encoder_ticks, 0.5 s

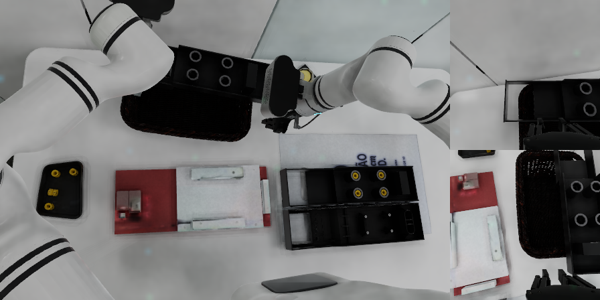R joints 71 105 -116 -69 -120 -85 158, 380 7 158, 11 24 -97, 98 -17 7, 15. L joints -57 -66 -45 -80 -73 66 145, 466 261 191, 35 0 -94, -16 -99 -6, 24. Camera 148 208 858, 22 -14 -97, -4 -99 14
2861,3248,729,1267,684,1083,3841,15,1398,1296,1538,1140,1215,2797,3701,24

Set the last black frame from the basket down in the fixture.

2965,3271,767,1531,715,1153,3699,16,1429,1296,1526,1258,1191,2735,3845,24
